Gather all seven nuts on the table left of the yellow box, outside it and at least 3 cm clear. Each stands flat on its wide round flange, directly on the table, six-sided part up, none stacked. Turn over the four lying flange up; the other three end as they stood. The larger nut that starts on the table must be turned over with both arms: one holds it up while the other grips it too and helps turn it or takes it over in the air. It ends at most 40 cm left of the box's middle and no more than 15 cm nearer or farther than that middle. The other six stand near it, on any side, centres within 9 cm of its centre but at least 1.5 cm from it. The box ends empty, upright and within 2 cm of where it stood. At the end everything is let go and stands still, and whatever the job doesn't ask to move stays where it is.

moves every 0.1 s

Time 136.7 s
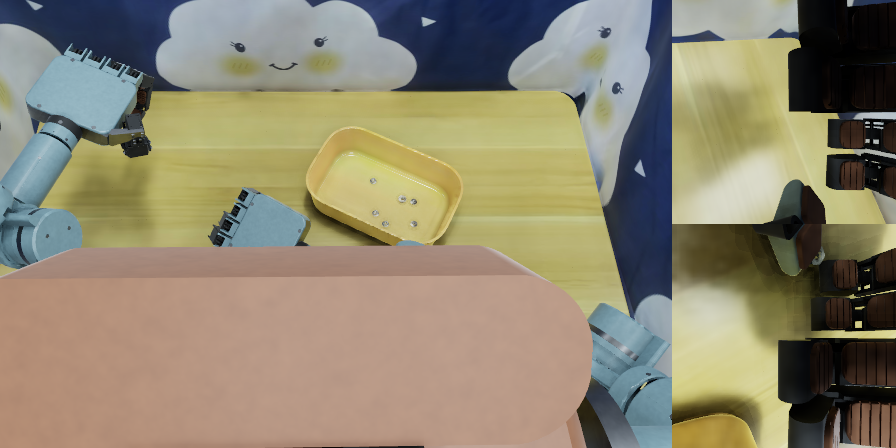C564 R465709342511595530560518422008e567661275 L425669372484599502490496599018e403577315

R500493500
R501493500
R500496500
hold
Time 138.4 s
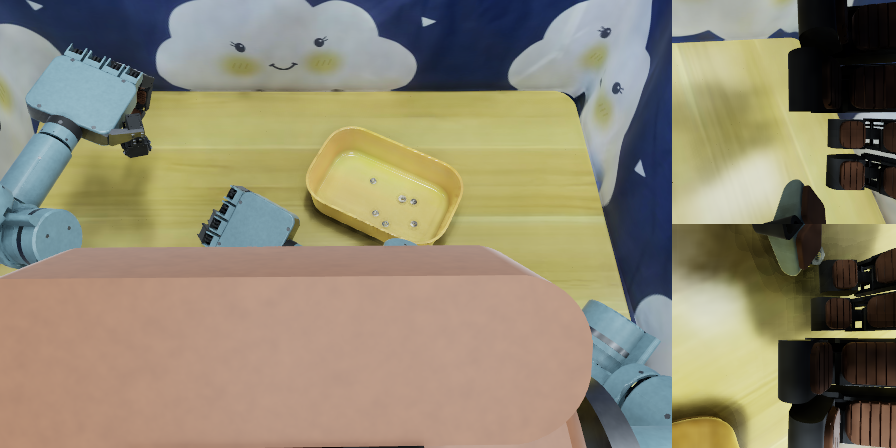C564 R461708342511595531560518422008e563659275 L425669372484599502490496599018e403577315

R498500500
R498500499
R497500499
R497500500
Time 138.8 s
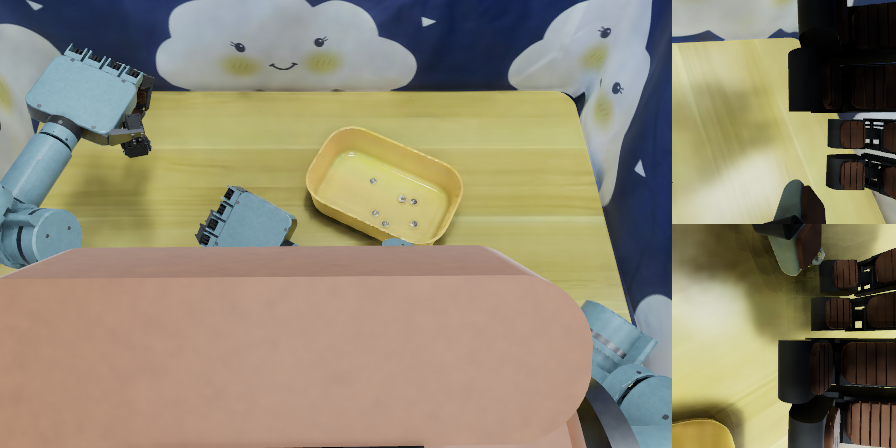C564 R460708341511595531560518422008e561659275 L425669372484599502490496599018e403577315

R498500500
R498500500
R497500500
R497500500
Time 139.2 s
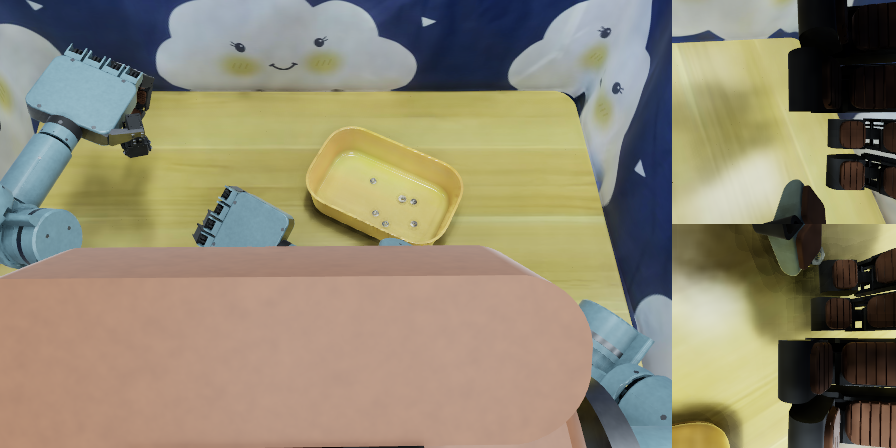C564 R459708342511595531560518422008e560658275 L425669372484599502490496599018e403577315

R498500499
R498500499
hold
hold
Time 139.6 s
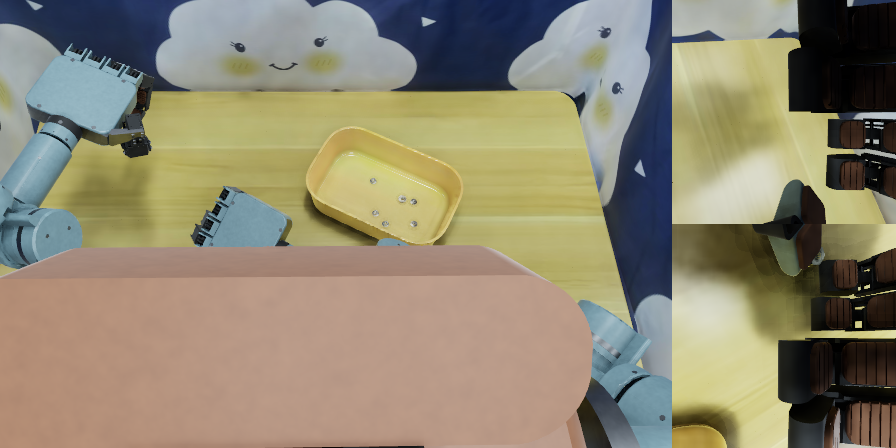C564 R459708341511595531560518422008e559657275 L425669372484599502490496599018e403577315

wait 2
R500501500
R500502500
R500502500
R500502500
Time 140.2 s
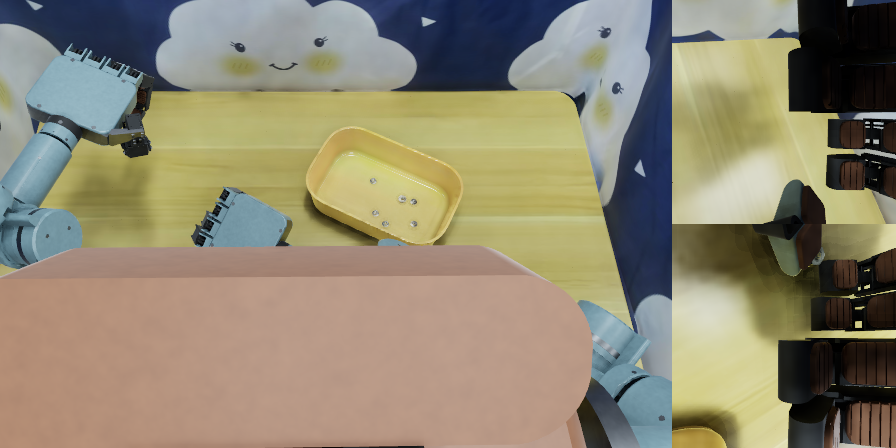C564 R459708341511595531560518422008e559657274 L425669372484599502490496599018e403577315

R500502500
R500502500
hold
R500502500
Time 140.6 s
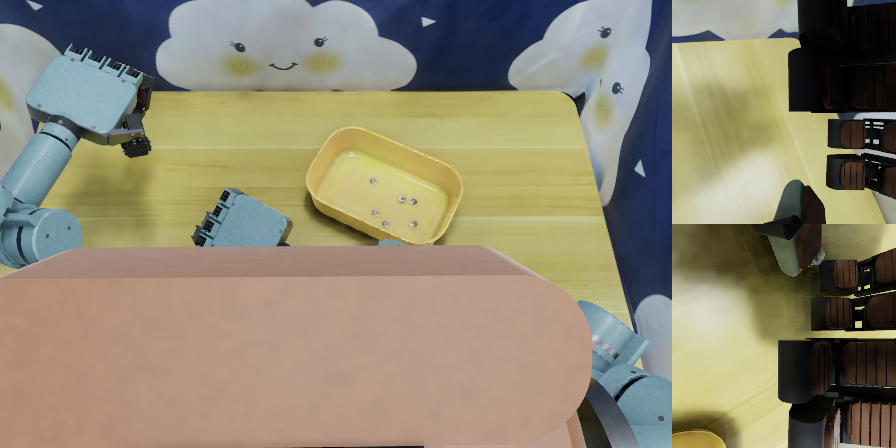C564 R459709341511595531560518422008e558657274 L425669372484599502490496599018e403577315

R500503500
hold
hold
hold
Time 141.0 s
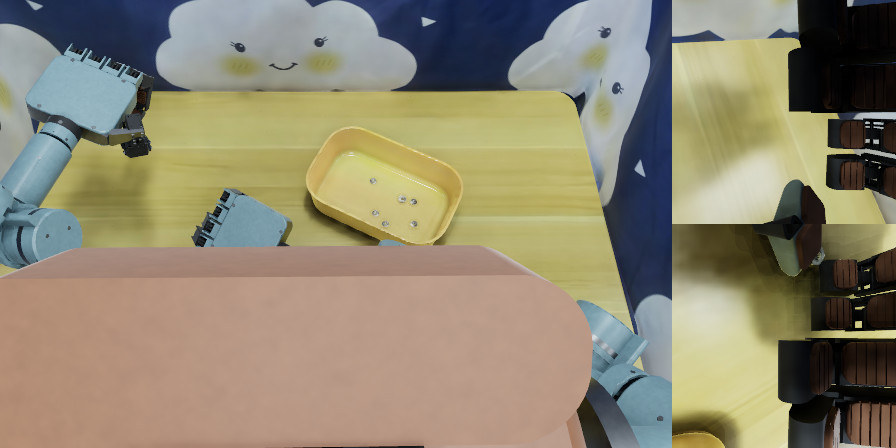C564 R459709341511594531560519422008e558657275 L425669372484599502490496599018e403577315

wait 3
R500499500500500500510
R500498500500500500510
hold
hold
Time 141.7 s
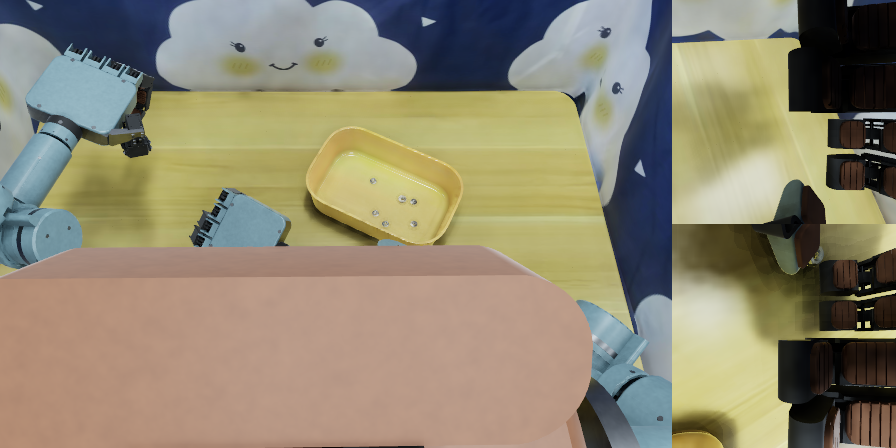C564 R458709341511595531560519422014e558657275 L425669372484599502490496599018e403577315

R500497500
R500495500
R500490500500500500506
R500486500500500500506
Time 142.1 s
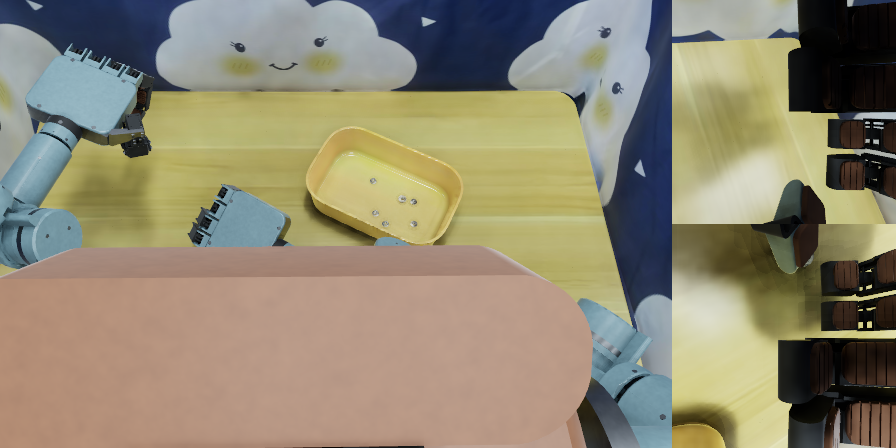C564 R458706341510595530560518422017e560658275 L425669372484599502490496599018e403577315

R500476501
R500467501
R500464501
R501465501
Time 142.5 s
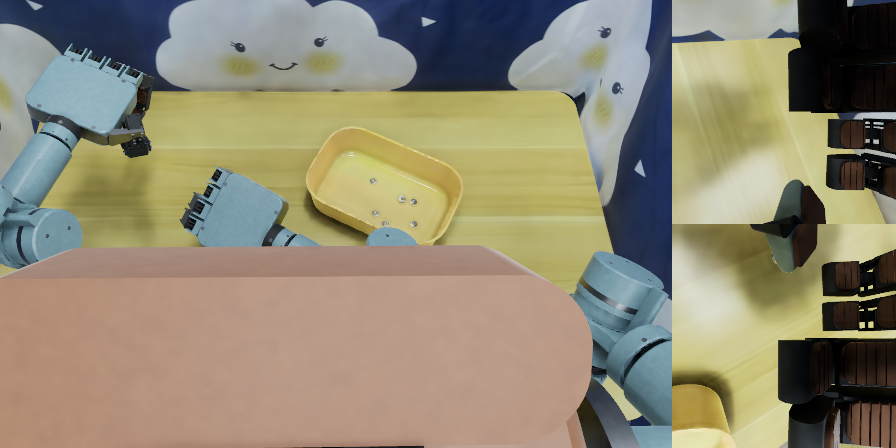C564 R458693341511595529560518422019e569655288 L425669372484599502490496599018e403577315

R500480500
R500495500
hold
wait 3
R501478500
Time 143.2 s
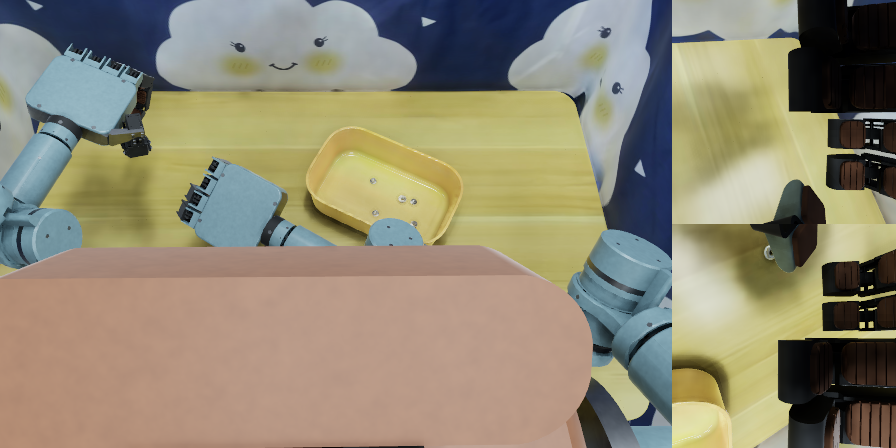C564 R459687341511595530560518422019e571652294 L425669372484599502490496599018e403577315

R502456500500501500500
R506469502498504500510
R511490503496506499510
R513496503496506498500
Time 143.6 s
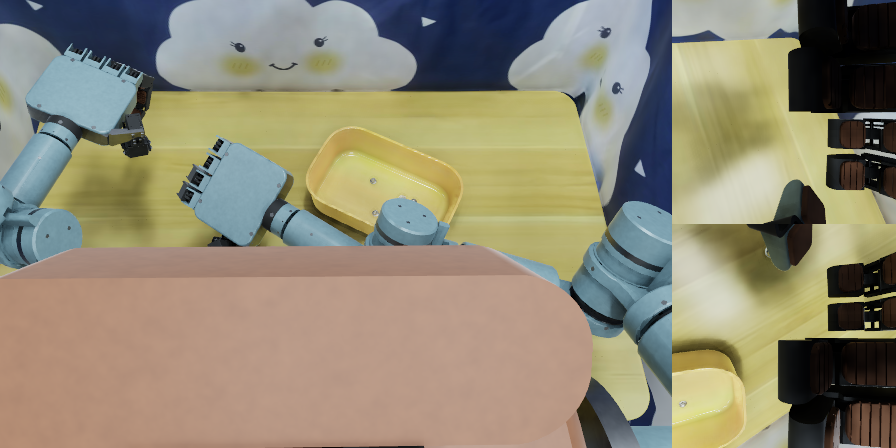C564 R462678342515596525555514417028e574648299 L425669372484599502490496599018e403577315

R512496502497506499500e501511489
R509497502498505500500e499515483
R508503501495505500507
R510505503496506499507
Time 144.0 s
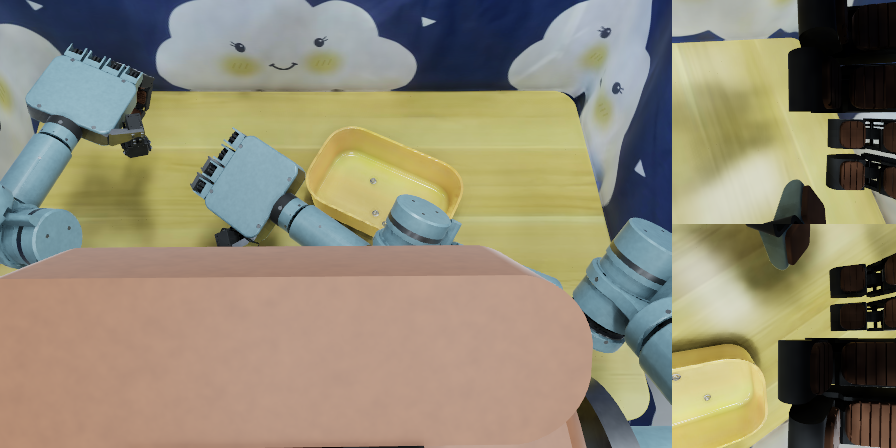C564 R467677344518596520548509413032e574651296 L425669372484599502490496599018e403577315

R511506504496507499500e496512484
R511506504496506499500e495514481
R509506502495505500500
R509506503496506499508
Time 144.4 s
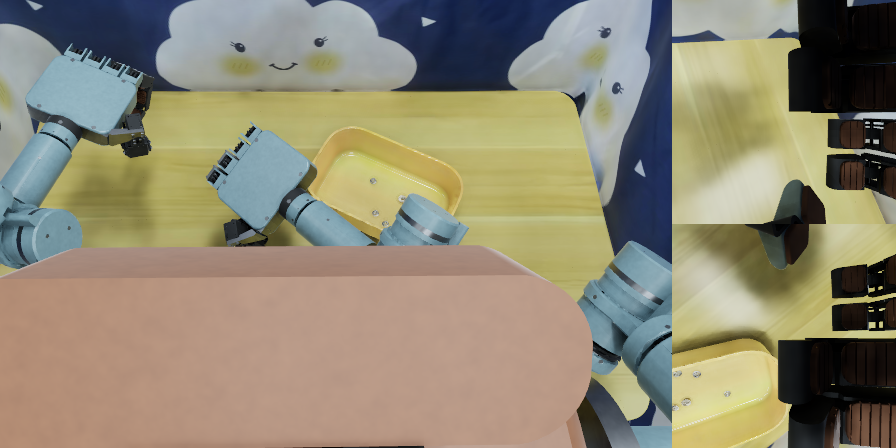C564 R472679346522597514540504408035e573655291 L425669372484599502490496599018e403577315

R510506504497506499508
R511506504497506499500e496507488
R511506504496506499500e495506488
R509506503496506500500
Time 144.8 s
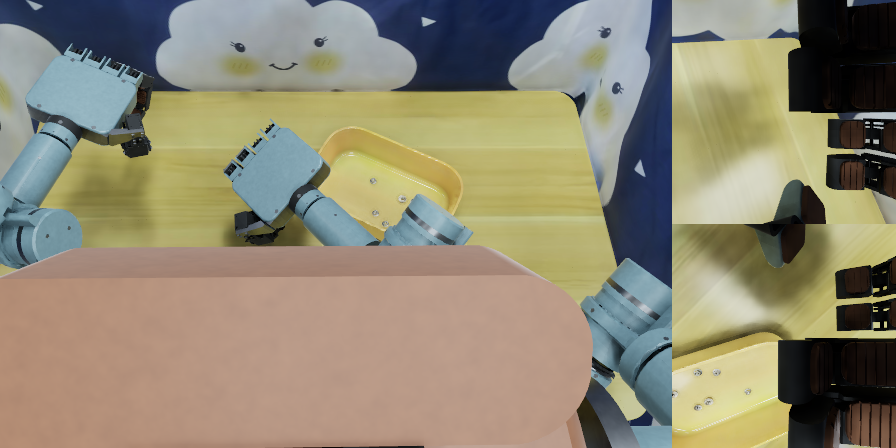C564 R476682348524597506531499405040e572657287 L425669372484599502490496599018e403577315

R511504504497506499512
R512502502496506499512
R513502503497506499505
R512502503497505499500
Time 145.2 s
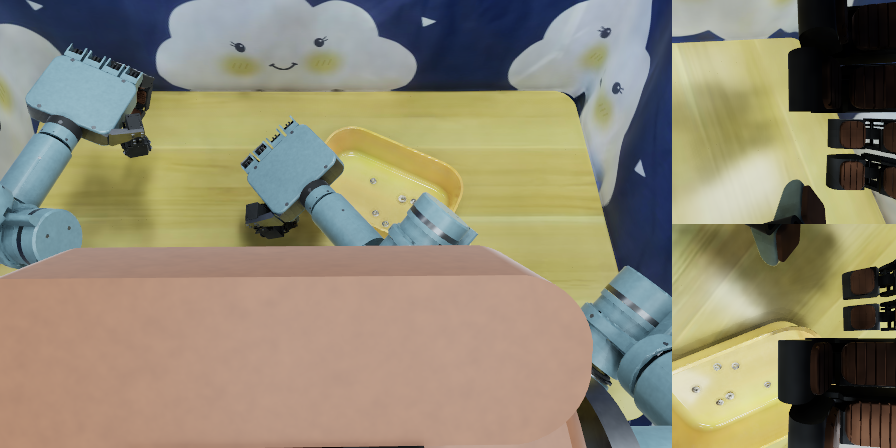C564 R481684350526596500522494403050e571657285 L425669372484599502490496599018e403577315

R513502503497505499500
R509501502498504499500
R509501501498504499513
R512500502497505499513
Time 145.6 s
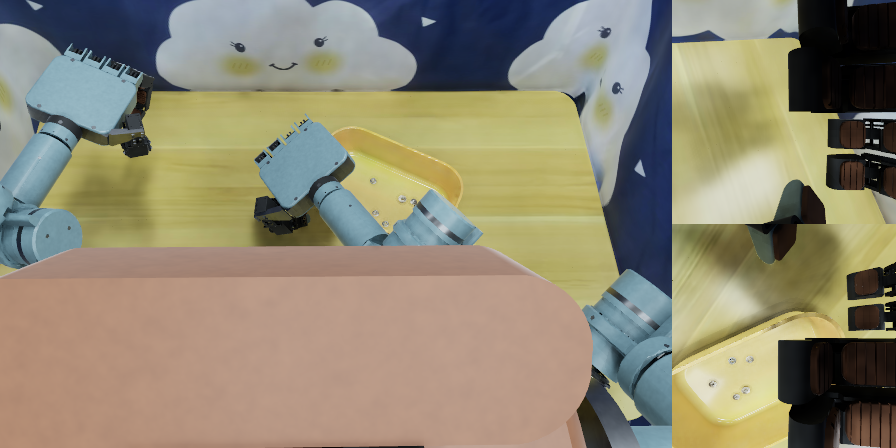C564 R487684350528596493515489402059e571658285 L425669372484599502490496599018e403577315

R513500502497505499506
R513500502497505500500
R513501502497505499500
R513501502497504499500
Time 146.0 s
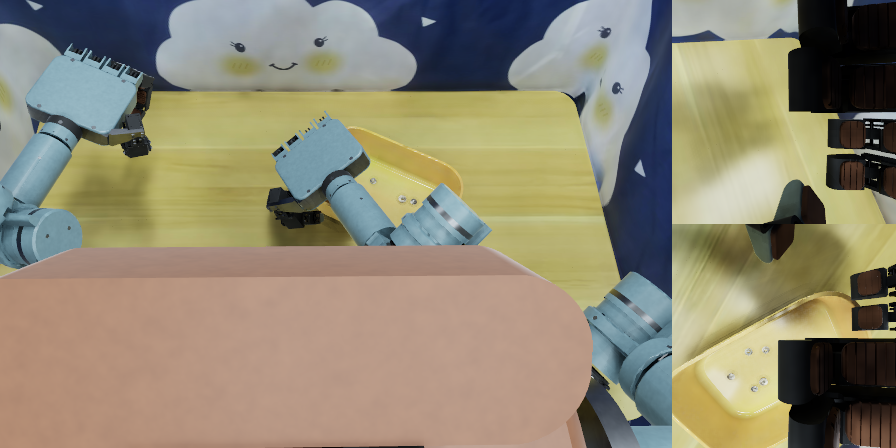C564 R492684351528595487507484402062e571658284 L425669372484599502490496599018e403577315

R512499502498504499517
R513498501498505499517
R513497500497505499508
R513498501497504499500
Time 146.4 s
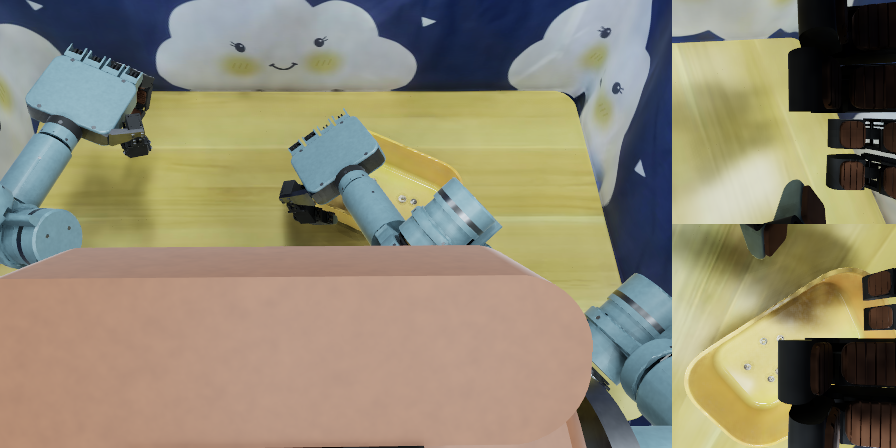C564 R498684352529594481500480402077e572658284 L425669372484599502490496599018e403577315

R513498501498504500500
R513498501498505499500
R512498501498504499500
R511497499498503499520
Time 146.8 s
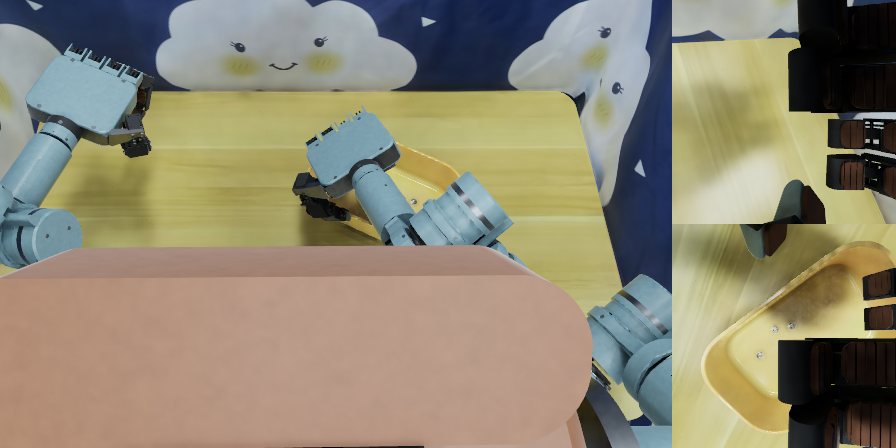C564 R504683352529593476493477403083e572658285 L425669372484599502490496599018e403577315

R512497498498504499520
R513497499498504500508
R513497499497504499500
R513497498497505499500
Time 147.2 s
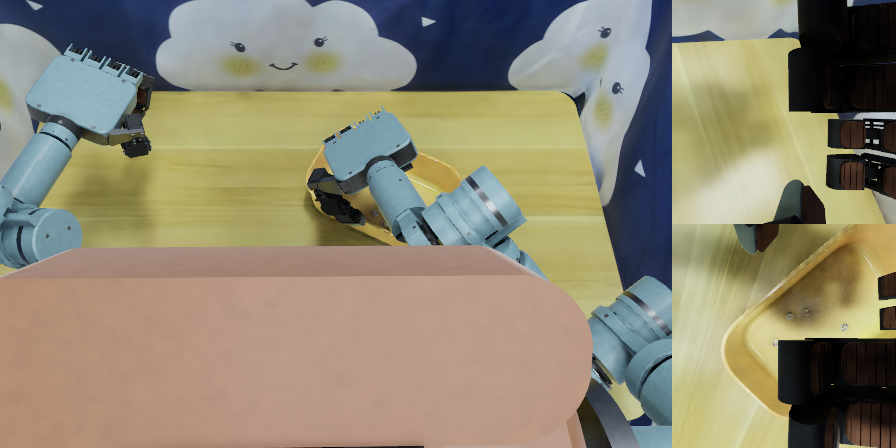C564 R510682351529591470486473405096e573658285 L425669372484599502490496599018e403577315

R512496498498504499500
R513496499498504499500
R508497499499503500500
R508499498499503500518
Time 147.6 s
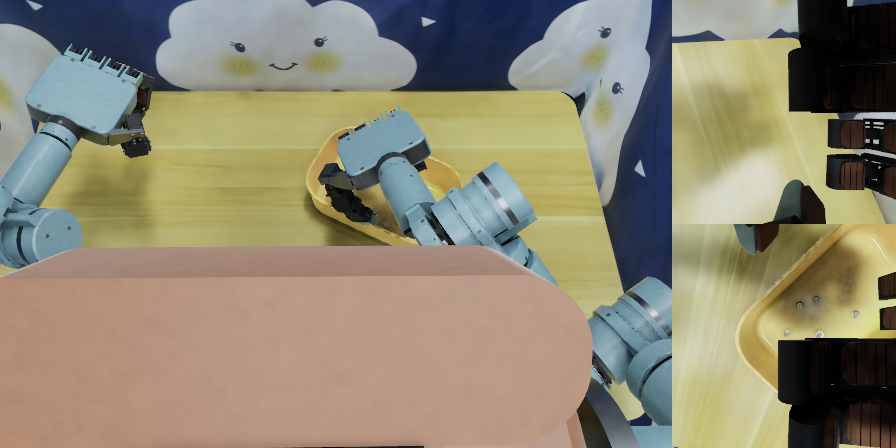C564 R513681351528590467482471406096e573658285 L425669372484599502490496599018e403577315

R511498496497504499518
R512497495497505499508
R512497495498505499500
R512498496497504499500
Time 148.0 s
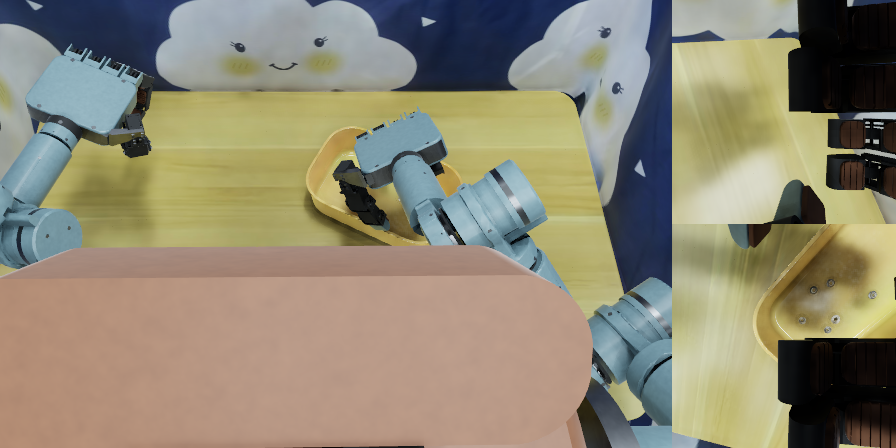C564 R520680349527588460474467409113e573657285 L425669372484599502490496599018e403577315

R512498496497505499500
R507499497499503499500
R506500495498503499514
R509501492497506499514
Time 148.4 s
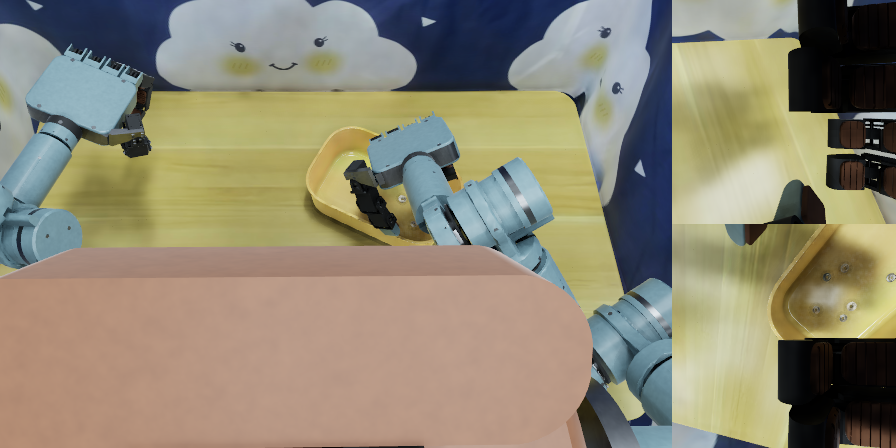C564 R524680347526586455467464413123e572657285 L425669372484599502490496599018e403577315

R509501492497507499506
R510502491496506499500
R509502492497505499500
R508503492497506499518
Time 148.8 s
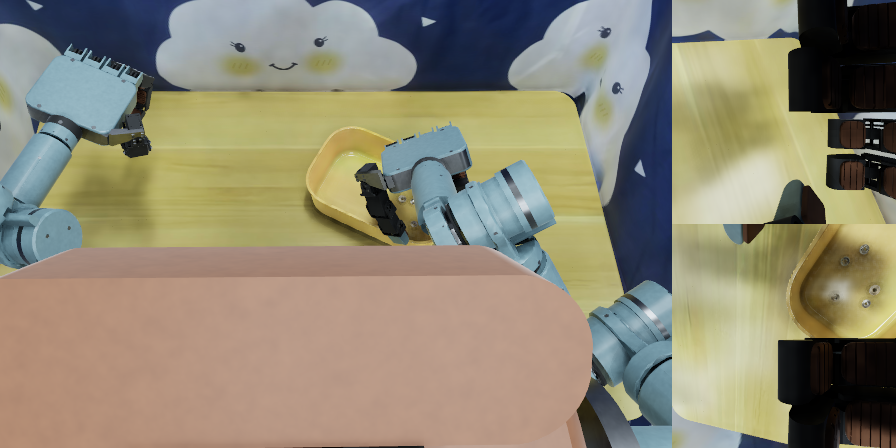C564 R529681344523583449458461418131e571657285 L425669372484599502490496599018e403577315

R507504491496507499518
R507504491496506499507
R507504492497506499500
R506504493498505499500
